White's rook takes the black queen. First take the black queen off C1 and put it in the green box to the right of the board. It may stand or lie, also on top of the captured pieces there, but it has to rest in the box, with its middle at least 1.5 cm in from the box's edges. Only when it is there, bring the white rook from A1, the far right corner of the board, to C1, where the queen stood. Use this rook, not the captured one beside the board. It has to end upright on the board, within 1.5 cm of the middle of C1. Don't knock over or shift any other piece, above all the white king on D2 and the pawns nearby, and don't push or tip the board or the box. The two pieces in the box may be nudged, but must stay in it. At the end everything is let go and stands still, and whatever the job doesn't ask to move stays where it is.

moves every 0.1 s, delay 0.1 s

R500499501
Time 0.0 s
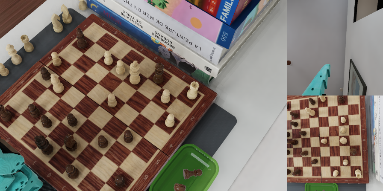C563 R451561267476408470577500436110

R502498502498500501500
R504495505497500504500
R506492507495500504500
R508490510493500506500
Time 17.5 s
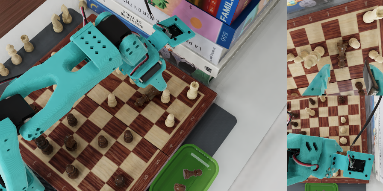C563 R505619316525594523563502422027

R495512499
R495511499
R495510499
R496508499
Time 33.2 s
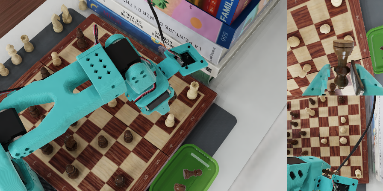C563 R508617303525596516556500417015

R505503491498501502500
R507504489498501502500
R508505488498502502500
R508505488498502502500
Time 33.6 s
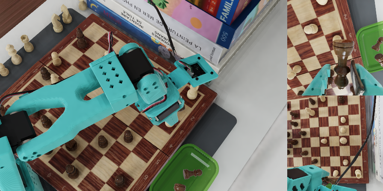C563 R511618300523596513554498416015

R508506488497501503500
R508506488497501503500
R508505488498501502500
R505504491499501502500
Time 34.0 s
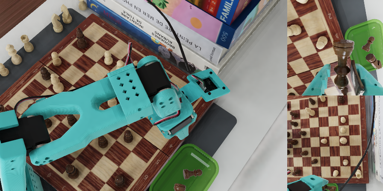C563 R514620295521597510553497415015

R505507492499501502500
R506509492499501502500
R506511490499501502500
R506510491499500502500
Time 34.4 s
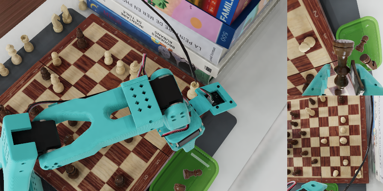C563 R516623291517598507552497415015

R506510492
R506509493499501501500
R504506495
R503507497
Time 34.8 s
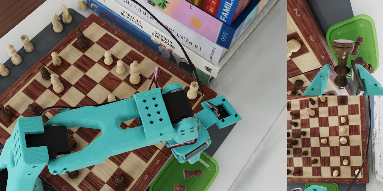C563 R517626288515599505551497414015

R503508498
R501509498
R500510497
R500509498
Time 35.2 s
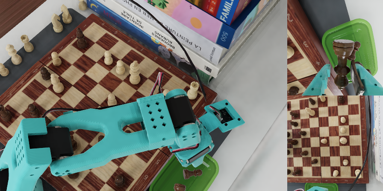C563 R519628288517598506551496414015

R500508498499500502500
R500507498
R501507498
R501505499
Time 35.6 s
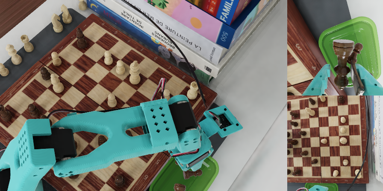C563 R519631287515599505551497414015

R500505499
R500506499
R500506499
R499506499
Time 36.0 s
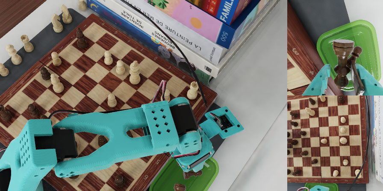C563 R520632287516599505551496414015

R499506499
R499505499
R499505499
R499505499
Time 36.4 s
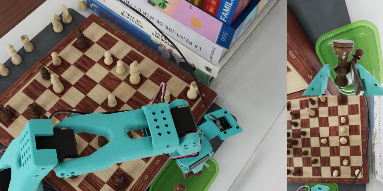C563 R519633287516599505551496414015

R500505499
R499506499
R499506499
R499505500
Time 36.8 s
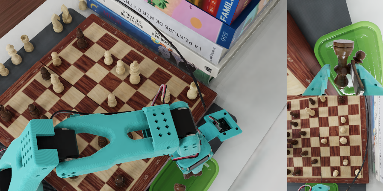C563 R520635287516599505551496414015

R500503500
R499503499
R499502499
hold
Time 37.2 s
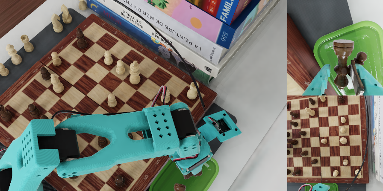C563 R519635287516599505551496414015

hold
R500502500
R500502500
hold
R499502500
R499502499
hold
R499501500500500501514
R499501500500500501506
hold
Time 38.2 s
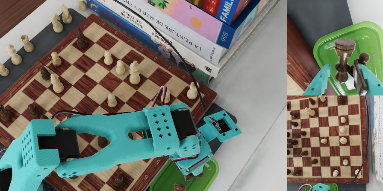C563 R520636287516599505551496414021

hold
hold
hold
hold
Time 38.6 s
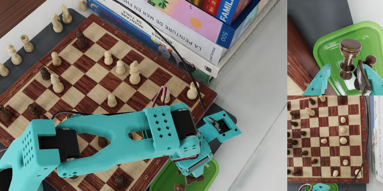C563 R519636287515599505551496414021

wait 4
R500492500500500499500
R500484500501500498500
R500480505502500495500
R502476511503499490500
R500475521505498489500
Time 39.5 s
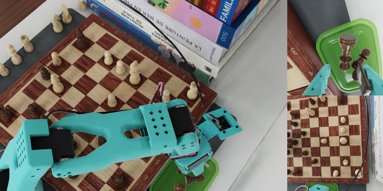C563 R519631287519598506551496414021

R498476530506497489500
R499483527506497491500
R499490518504498494500
R498493515504498496500
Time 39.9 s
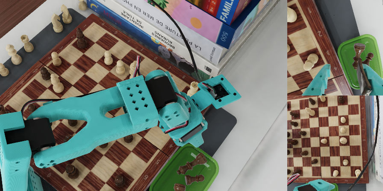C563 R519623296531594513552495415021

R499492515504499495500
R499493514504499496500
R499494513503498497500
R499494513503498497500
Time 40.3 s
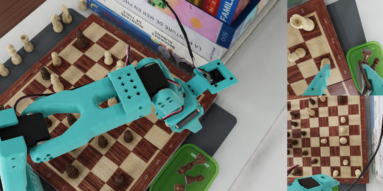C563 R519621301534592517553496415021

R499495512503499497500
R501494511504500496500
R501494510503499497500
R500494510503499497500
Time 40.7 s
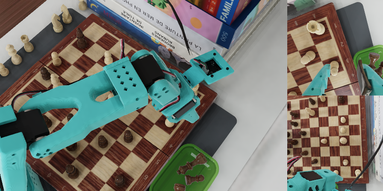C563 R518620304536591520554497416021

R500495509503499497500
R500496508503499498500
R499496508502500498500
R500496507502500498500
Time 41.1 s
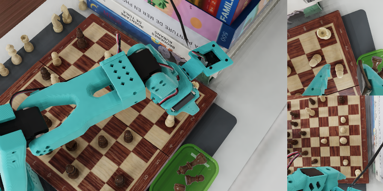C563 R518619307538590523554498416021

R501496506502499498500
R501496506502499498500
R500496506502500498500
R500497506503500498500
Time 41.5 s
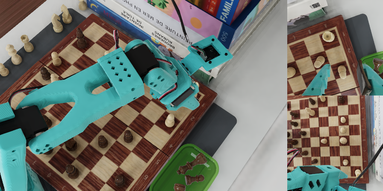C563 R518618308540588524554499416021

R500497506502500498500
R499497506502499499500
R499497506
R500497506
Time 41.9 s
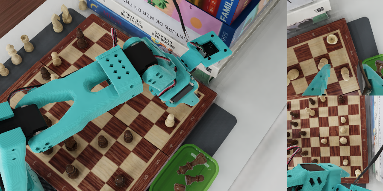C563 R519617310541587526554499416021

R500497506502500498500
R499498505
R499498504
R500498505501499499500
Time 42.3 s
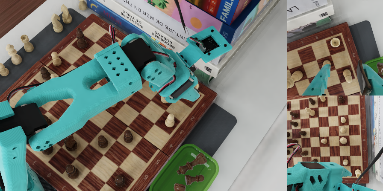C563 R519617311542586528555500416021

R499498505
R499498505502500499500
R500498504
R500498503
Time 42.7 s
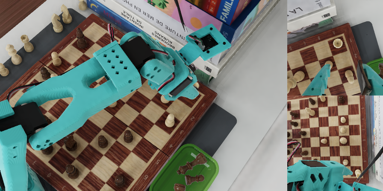C563 R519616312543586528555501416021

R499499502
R500499502
R500498502
R500498502
R500498502
R499499502
R500499502
R500498502
R500498502
R500499502
R499499502
R499499502
R500498502
R500498502
R500498502
R499499502
R499499502
R500498502
R500498502
R499499502
R499499502
R500499502
R500498502
R501503504500499500505
R502507506500499499505
R502508507
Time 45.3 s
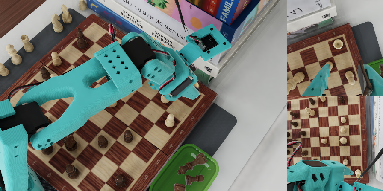C563 R519617313543586529555501416023

R501508506
R501508505500499500500
R500508504
R500507505
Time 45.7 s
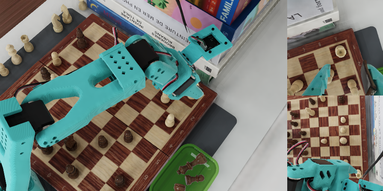C563 R520620314544585530555501417025

R500505504
R500505503
R501504504
R502503504
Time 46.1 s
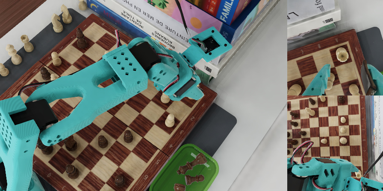C563 R521622315543585530556500417025

R501504504
R502501504
R501501504
R501501504
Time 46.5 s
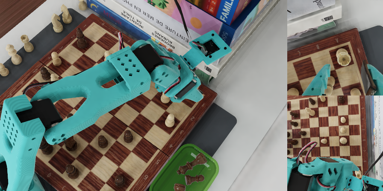C563 R521624315542586529556501417025

R502501503
R502501504
R501501504
R501501503
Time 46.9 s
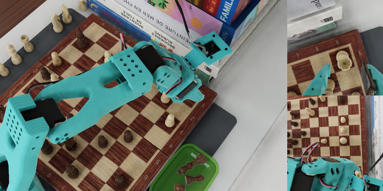C563 R522626316542586529556501417025

R501501503
R500503503
R500503502
R500503502
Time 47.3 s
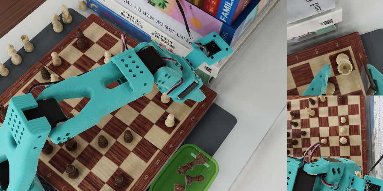C563 R522626316543585530556501417025

R500502502
R499502502
hold
hold
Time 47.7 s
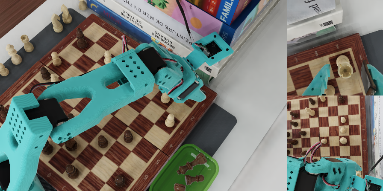C563 R523627317543585530556501417025

R499499502
R499499502
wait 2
R500499501500499500495
R500499501500499500495
R499501500500500500491
R500501500500500500491
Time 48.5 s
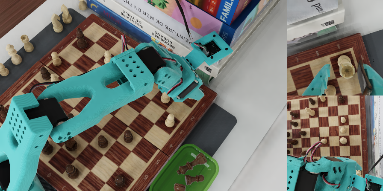C563 R522627317543585530556501417021

R500500501500500500491
R500499500500500500493
R500500500500499500493
R500500500500500500495
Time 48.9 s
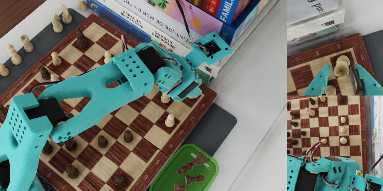C563 R522627317543585530556501417014

R500499500500500500495
R500494500500500500505
R500489500
R497487503500498500500
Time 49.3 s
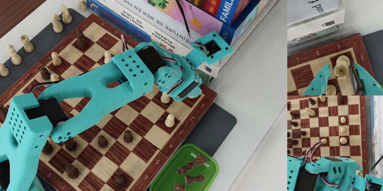C563 R522626317543585530556501417014

R495488505
R491488507500496500500
R489487509500495499500
R493490506501496499500
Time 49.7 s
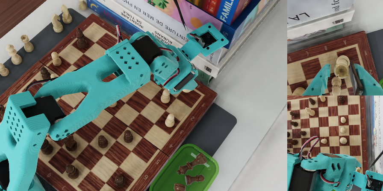C563 R519623319540586530559501419014

R497496502
R499499500
hold
hold
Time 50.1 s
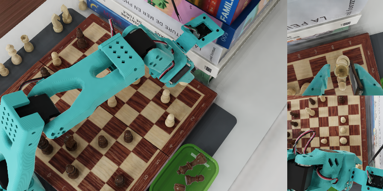C563 R519621320541585532561501421014

hold
R495500503500498500500
R491502505500497500500
R490503506500496500500
R491503505500496500500
R492501505500497500500
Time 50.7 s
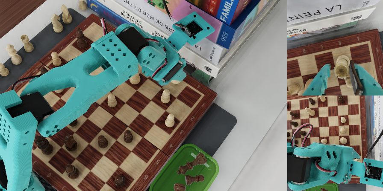C563 R515622322539586533564501423014

R494501504500498500500
R496503503500498499500
R496504503
R495504503500498500500
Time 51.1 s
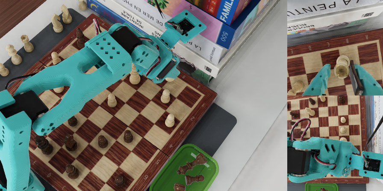C563 R513623323538586534567500425014

R496503503
R497503502
R497503502500499500500
R497503502
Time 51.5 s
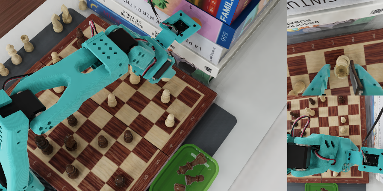C563 R511624324537586535568500427014

R497502502501499499500
R498502501
R499502501
R499503501500499500500
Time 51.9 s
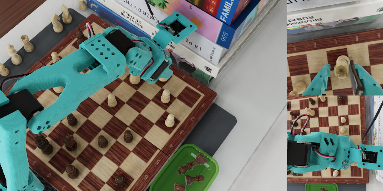C563 R510625325537586536569501428014

R499504501
R499504500
R498505500
R499504501
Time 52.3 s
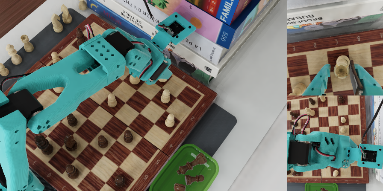C563 R510626325537586536569501428014

R499503501
R499503500
R500504500
R500504500
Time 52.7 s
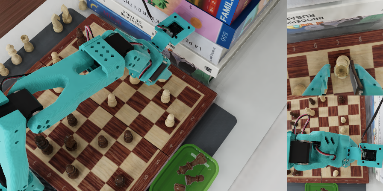C563 R510627325537585537570500428014

R499503500500500500514
R500502500500500500510
R500501500500500500507
hold
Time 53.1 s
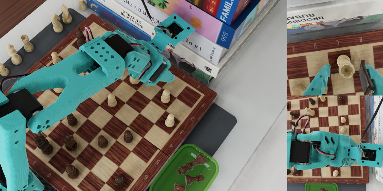C563 R510627325537585537570501428024

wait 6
R499499501
R498497501500499500500
R497490501
R497484500
R496475497500500500510
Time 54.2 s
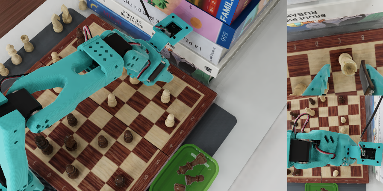C563 R509626325536586536570500429024

R494466494500500499510
R492466492501500499512
R490469491501500499507
R494482495501499499505
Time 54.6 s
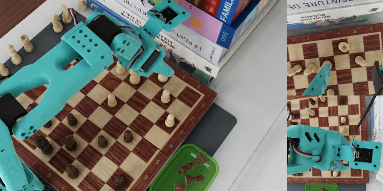C563 R506615322536586536570501429036

R499493499
hold
hold
hold
